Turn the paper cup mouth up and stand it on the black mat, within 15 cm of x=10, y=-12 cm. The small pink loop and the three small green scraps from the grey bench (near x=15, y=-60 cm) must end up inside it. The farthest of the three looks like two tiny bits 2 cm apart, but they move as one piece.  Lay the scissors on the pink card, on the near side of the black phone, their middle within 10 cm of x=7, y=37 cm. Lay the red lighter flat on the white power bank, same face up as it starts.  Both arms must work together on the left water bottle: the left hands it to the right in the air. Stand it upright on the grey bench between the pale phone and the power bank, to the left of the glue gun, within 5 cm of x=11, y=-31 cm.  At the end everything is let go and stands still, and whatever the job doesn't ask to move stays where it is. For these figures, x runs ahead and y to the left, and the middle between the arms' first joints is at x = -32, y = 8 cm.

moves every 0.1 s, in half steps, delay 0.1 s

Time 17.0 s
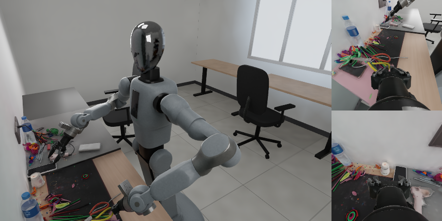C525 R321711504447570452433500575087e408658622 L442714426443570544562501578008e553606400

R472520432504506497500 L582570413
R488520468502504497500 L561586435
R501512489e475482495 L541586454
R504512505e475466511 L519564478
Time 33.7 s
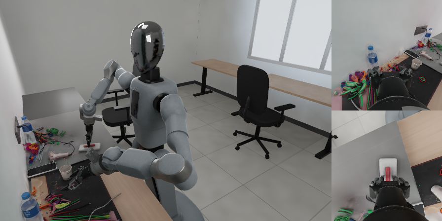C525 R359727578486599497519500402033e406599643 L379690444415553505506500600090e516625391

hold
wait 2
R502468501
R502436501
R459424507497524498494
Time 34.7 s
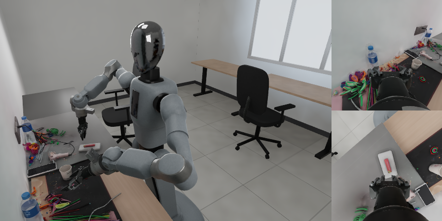C525 R346713581493600497480496402028e405600642 L379690444415553505506500600090e516625391

R389488519492564493500
R390486521493566492500
R388486520493566492500
R389486519493566492500
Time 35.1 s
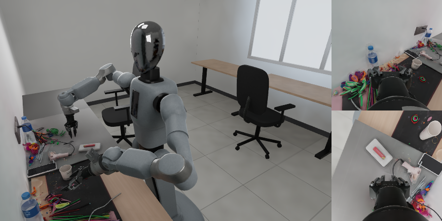C525 R329711584498600495442495418028e397606637 L379690444415553505506500600090e516625391

R391488520493568492500
R390496521491568491500
R389504523491566491500e444554437
R400544532495556493500e444564428
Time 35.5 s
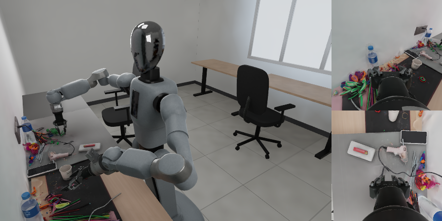C525 R308710587502600490411497454028e386613627 L379690444415553505506500600090e516625391

R415584530494548494500
R450590532497528496500
R476572523498510499500
R492538514
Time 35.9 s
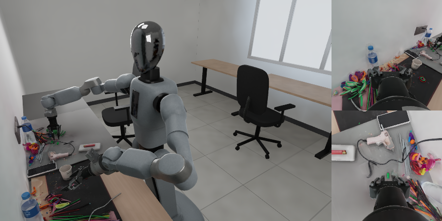C525 R294724592502599487402499478028e377624614 L379690444415553505506500600090e516625391

R497514505
hold
hold
R497498498
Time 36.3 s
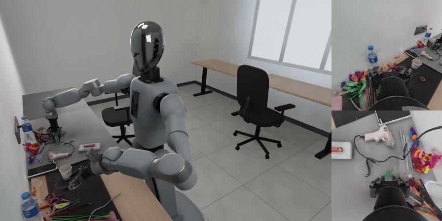C525 R294728593503599487402500479028e376626611 L379690444415553505506500600090e516625391

R497496498
R497496496
R499498497
hold
hold
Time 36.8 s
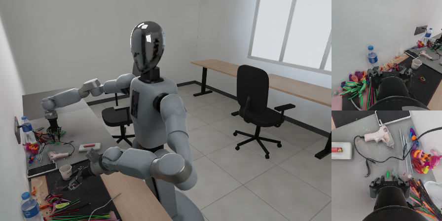C525 R294728593503599487402500479028e376626611 L379690444415553505506500600090e516625391

hold
R501504503
R503508504
R506512506
R504508505
R503508504
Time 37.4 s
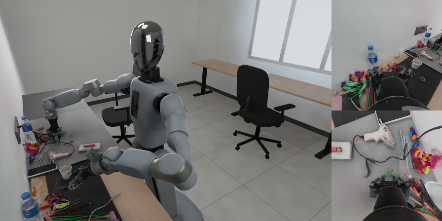C525 R294729593502599487402500479028e376626611 L379690444415553505506500600090e516625391

R502510501
R502514501
R502512497
R504512497
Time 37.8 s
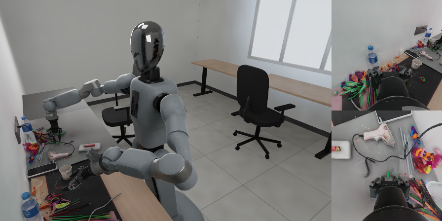C525 R294731593502599487402499479028e376627611 L379690444415553505506500600090e516625391

R504514497
R503512499
R503512499
R500500500
